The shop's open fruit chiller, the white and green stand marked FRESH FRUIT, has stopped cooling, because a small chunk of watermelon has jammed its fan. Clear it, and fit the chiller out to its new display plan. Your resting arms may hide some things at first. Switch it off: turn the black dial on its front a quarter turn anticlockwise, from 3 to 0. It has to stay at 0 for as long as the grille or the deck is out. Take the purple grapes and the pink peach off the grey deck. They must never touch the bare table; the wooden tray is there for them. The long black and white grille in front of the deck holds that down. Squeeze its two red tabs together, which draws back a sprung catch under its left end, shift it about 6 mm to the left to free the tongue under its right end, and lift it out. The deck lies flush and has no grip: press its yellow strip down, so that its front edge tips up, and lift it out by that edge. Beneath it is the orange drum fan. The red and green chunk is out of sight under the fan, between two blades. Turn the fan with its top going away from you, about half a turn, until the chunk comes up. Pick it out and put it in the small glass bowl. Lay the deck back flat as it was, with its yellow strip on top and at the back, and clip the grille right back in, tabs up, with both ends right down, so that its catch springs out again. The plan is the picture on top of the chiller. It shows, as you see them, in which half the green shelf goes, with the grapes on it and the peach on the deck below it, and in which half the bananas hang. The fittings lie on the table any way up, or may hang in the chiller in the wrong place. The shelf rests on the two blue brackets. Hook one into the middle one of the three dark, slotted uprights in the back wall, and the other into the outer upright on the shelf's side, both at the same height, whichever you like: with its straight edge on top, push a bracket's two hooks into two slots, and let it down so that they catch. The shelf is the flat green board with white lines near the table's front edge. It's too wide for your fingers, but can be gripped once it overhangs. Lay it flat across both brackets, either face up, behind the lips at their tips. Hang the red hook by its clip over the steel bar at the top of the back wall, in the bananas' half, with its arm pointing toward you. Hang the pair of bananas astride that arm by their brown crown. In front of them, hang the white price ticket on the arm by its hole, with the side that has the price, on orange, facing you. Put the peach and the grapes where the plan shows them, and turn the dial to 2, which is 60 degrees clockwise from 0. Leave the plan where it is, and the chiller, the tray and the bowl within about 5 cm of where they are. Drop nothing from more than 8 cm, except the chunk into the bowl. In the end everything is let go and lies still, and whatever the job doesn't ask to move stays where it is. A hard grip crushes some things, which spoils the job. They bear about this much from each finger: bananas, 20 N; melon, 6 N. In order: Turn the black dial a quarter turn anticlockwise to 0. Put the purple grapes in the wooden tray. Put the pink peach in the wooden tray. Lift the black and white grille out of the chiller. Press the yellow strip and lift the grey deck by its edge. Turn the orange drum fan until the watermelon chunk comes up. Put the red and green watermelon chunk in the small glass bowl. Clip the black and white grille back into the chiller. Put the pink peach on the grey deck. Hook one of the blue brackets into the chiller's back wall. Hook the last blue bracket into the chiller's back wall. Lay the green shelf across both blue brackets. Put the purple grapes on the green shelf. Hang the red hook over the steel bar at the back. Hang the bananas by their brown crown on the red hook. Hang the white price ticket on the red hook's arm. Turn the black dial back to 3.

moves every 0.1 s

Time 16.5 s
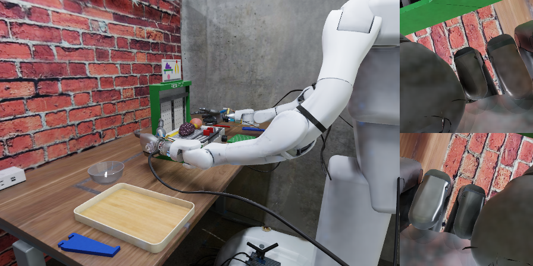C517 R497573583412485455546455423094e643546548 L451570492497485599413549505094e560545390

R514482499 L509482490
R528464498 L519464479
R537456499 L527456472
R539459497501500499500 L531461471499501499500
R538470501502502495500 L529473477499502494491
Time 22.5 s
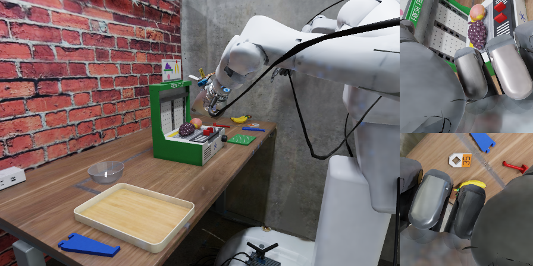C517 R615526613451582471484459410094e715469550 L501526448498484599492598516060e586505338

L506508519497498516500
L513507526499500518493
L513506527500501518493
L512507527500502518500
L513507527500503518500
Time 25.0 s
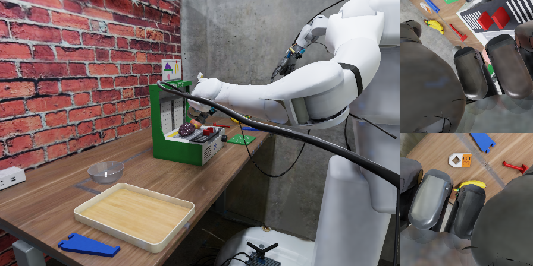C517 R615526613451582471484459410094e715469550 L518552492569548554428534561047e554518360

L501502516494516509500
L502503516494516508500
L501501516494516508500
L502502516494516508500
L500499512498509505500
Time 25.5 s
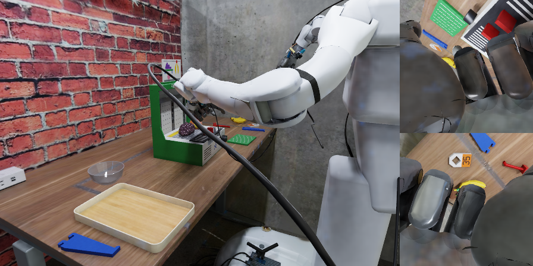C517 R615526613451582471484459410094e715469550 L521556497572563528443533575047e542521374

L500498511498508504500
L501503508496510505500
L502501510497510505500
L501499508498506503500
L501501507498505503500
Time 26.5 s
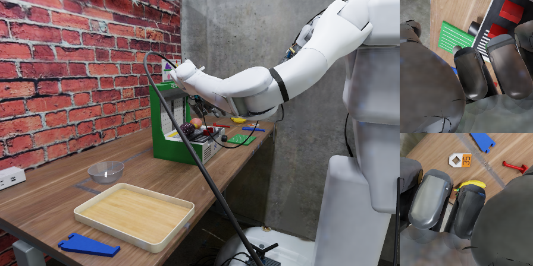C517 R615526613451582471484459410094e715469550 L522559502568574503458535584047e533521390

L499499502
hold
L502503505498507503500
L505506509495514507500
L506506514493517508500
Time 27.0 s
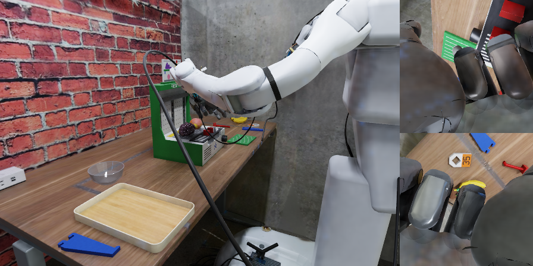C517 R615526613451582471484459410094e715469550 L523561503564576494465537586047e531520395

L506505515493517508500
L506505514494516509500
L506505513494517509500
L506505512494517509500
L506506513494516509500e490480536
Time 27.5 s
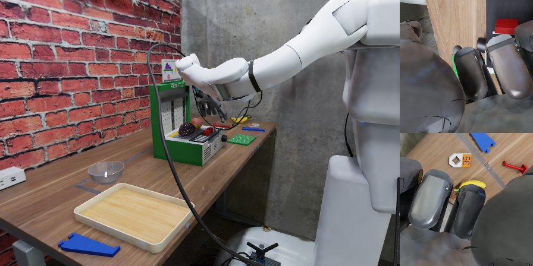C517 R615526613451582471484459410094e715469550 L526565508546583467484544589047e526516414

L507507513494517509500e491477535
L506507511494517510500
L506507510494517511500
L507507510495516510500
L508507511496516510500e501480531
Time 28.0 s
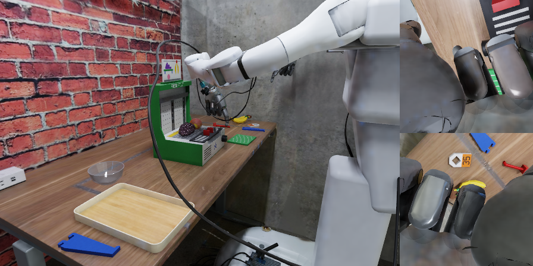C517 R615526613451582471484459410094e715469550 L530569513516584449503552586047e525507433

L508508510496516511500e501478529
L506508508495517512500
L506508509495517512500
L508508510496516512500
L509508510497516512500
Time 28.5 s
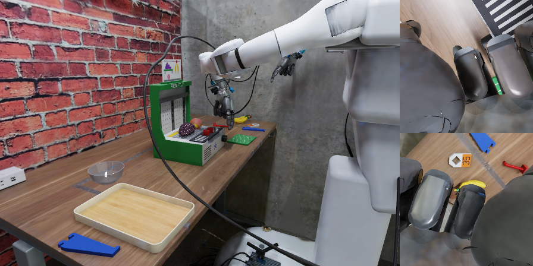C517 R615526613451582471484459410094e715469550 L532573517487581443514559580047e527501445

L510509509498516512500e507486520
L510509508498516512500e506485517
L506508506498516514500
L508509507499516514500
L512509508499516513500
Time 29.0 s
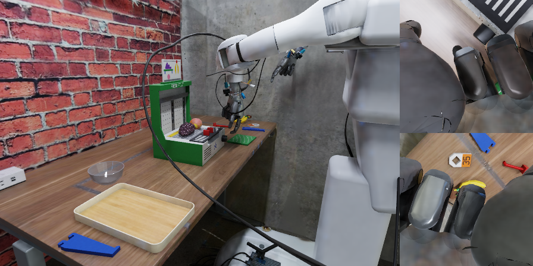C517 R615526613451582471484459410094e715469550 L536579521451571450521566572047e532497454

L513510508499516512500
L512510508500515513500
L513510507502514513500e506497508
L514511506503514513500e504498506
L510510505503514515500
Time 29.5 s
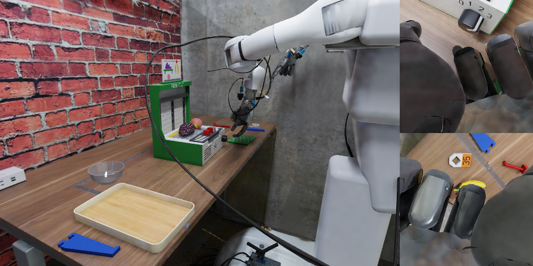C517 R615526613451582471484459410094e715469550 L540583526424556467521569569047e536498458

L511511505503513515500
L514512504503513514500
L513512503503514513500
L511512503503514513500e508504507
L504511503501508508500e506499507
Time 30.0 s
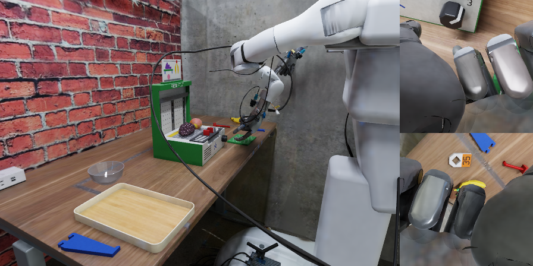C517 R615526613451582471484459410094e715469550 L543587529408538487519569570047e539501460

L498508503500504503500
L491504505
L492504503500500501500
L493504503
L494504504500501501500
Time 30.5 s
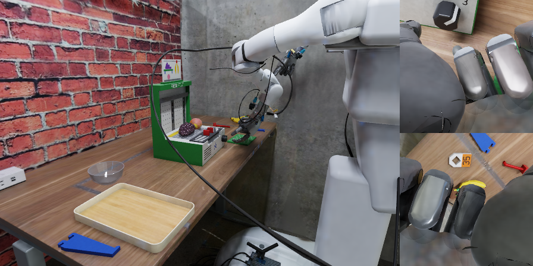C517 R615526613451582471484459410094e715469550 L541590531407535491519570569047e540501462

L495504504
L496504502
L498502501
hold
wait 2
L495501502
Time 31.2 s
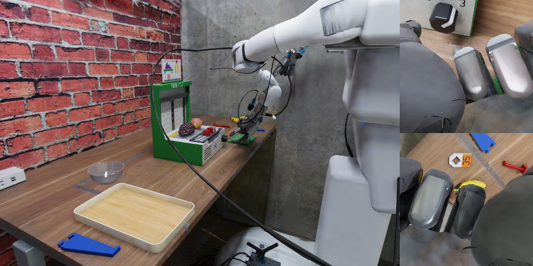C517 R615526613451582471484459410094e715469550 L540592531407535491520570569047e540501462

L490502504
L487501505
L489501504
L491500503
L494500502
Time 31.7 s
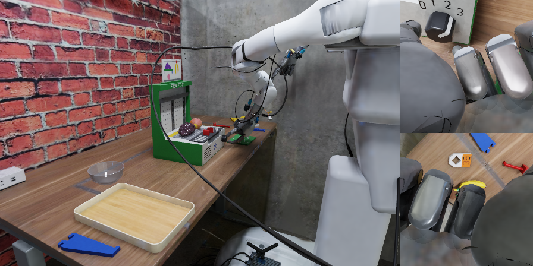C517 R615526613451582471484459410094e715469550 L536593533407535491520570569047e540500462

L494500502
L493500503
L492500503
L493500503e501504499
L496499501e501504499
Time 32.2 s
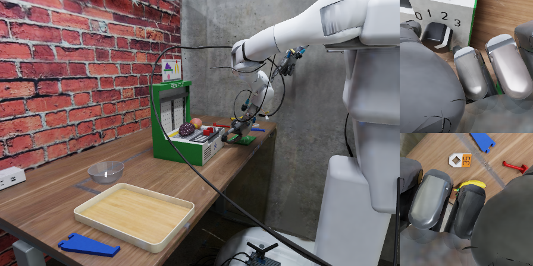C517 R615526613451582471484459410094e715469550 L533593535406534492519570569047e540500462

L500501499
L500501499
hold
L500500500500500500482
L500500500500500500482
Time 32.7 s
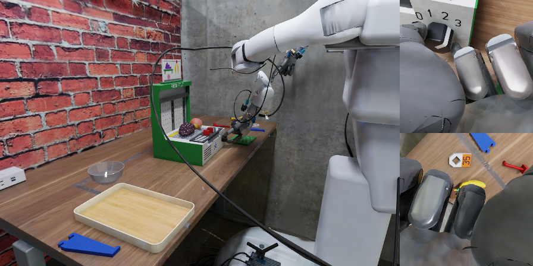C517 R615526613451582471484459410094e715469550 L533593534406534491519570569033e540501462

L500500500500500500494
hold
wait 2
L500500499501500500500
L500500499502500499500
L500500499504500498500
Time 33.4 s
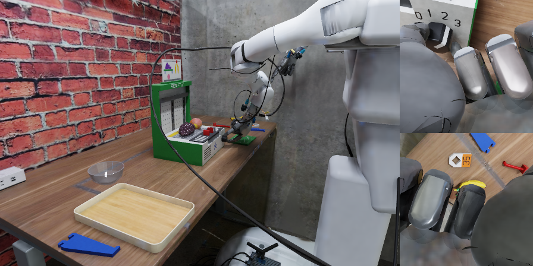C517 R615526613451582471484459410094e715469550 L533593534407535492520568571031e539501460

L500500499505500498500
L500500499507500497500
L500500499508500496500
L500500499509500496500
L500500499510500495500
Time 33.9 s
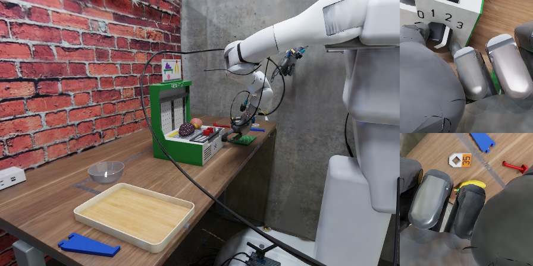C517 R615526613451582471484459410094e715469550 L532593534409540497523558578031e533502453

L500500500511500495500
L500500500511500495500
L500501500511500495500
L500501500511500495500
L500501500511500495500
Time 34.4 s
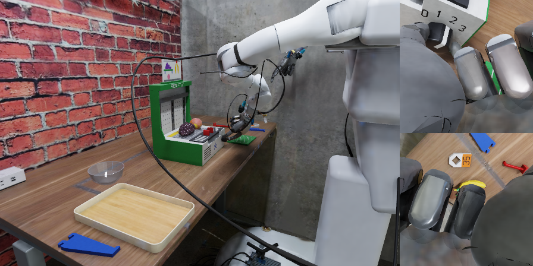C517 R615526613451582471484459410094e715469550 L532593534412548506528540588031e526504440

L500501500511500495500
L500501500511500494500
L500501501511500494500
L500501501511500495500
L501501501511500495500
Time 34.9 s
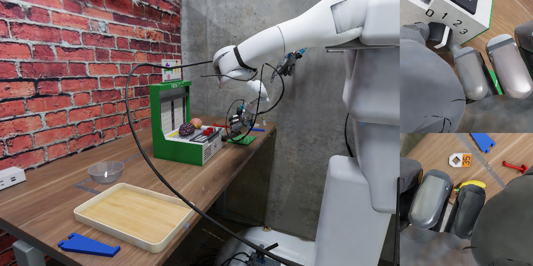C517 R615526613451582471484459410094e715469550 L532593533417553515530521593031e524508427

L501501501511500495500
L501501501511500494500
L501501501511500494500
L501501500511500495500
L501501500511500495500
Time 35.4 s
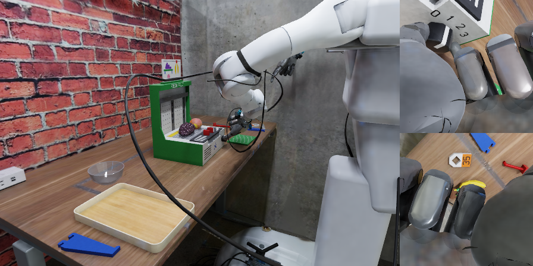C517 R615526613451582471484459410094e715469550 L532593533421556525531500595031e524512416

L501501501511500495500
L501501501511500495500
L502501501511500495500
L502501501511501495500
L502501501511501495500
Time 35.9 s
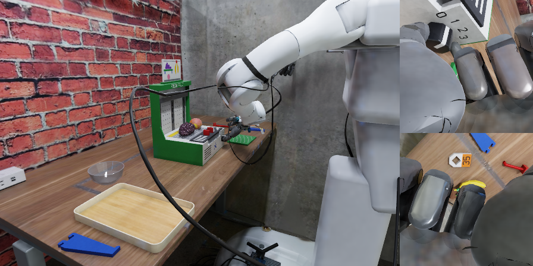C517 R615526613451582471484459410094e715469550 L531593533426557535529480594031e527517407

L502501501511501495500
L502501501511501495500
L502501501511501495500
L502501501511500495500
L502501501510500495500
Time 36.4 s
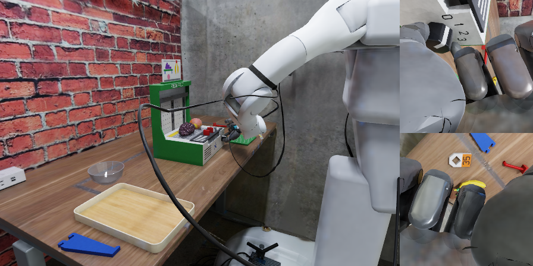C517 R615526613451582471484459410094e715469550 L531594532431556546527461588031e531522401

L502501501510501495500
L502500502511501496500e514517493
L502500502511500496500e515518495
L503500502511500495500
L503500502511500495500
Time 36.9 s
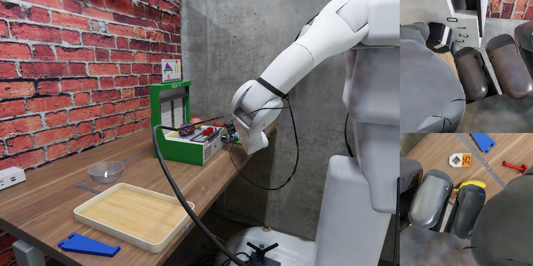C517 R615526613451582471484459410094e715469550 L531594532435552555524445580031e536528398

L503500502511501495500
L503500502511501495500
L503500503511500496500
L503500503511500496500
L503500503510500496500
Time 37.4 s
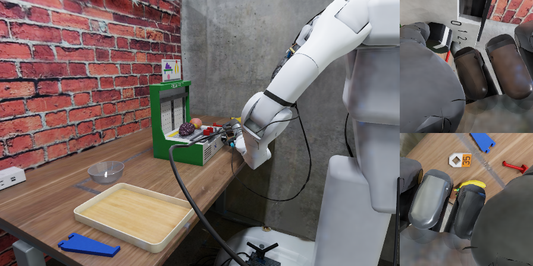C517 R615526613451582471484459410094e715469550 L531594532439545565518428567031e544536399

L503500503510500496500
L504500503509501496500
L504500504508501497500
L504499504504501498500
L504499504
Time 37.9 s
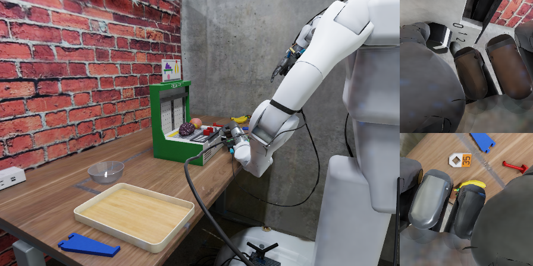C517 R615526613451582471484459410094e715469550 L531595532441540570514420558030e549541401

L504499503500500500514
L504499503500501500514
L504498503501501500506
L502498501
hold
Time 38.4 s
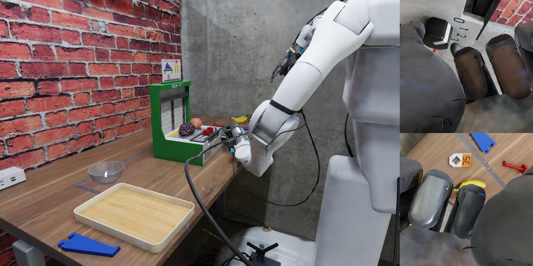C517 R615526613451582471484459410094e715469550 L532595533442541571514420558039e549541402

hold
L507498497
L513497495
L516497494
L510499496
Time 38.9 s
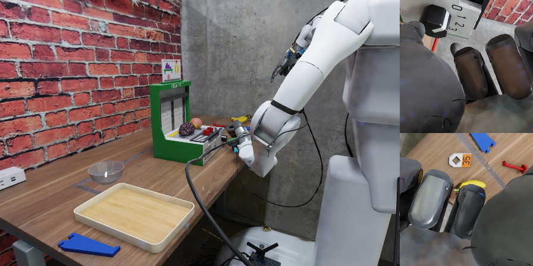C517 R615526613451582471484459410094e715469550 L535594531441540571515420558039e550541400

L507499496
L507499496
L509499496
L508499496
L508499496
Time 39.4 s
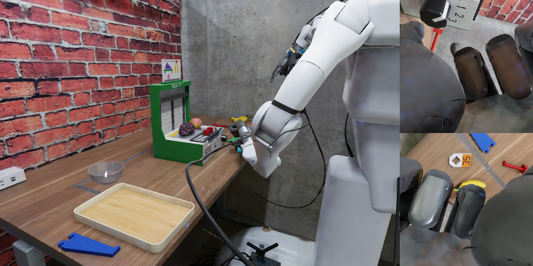C517 R615526613451582471484459410094e715469550 L538593530441540571514420558039e550541399

L508499496
L506500497
L503500499
hold
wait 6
L501495496501494494508
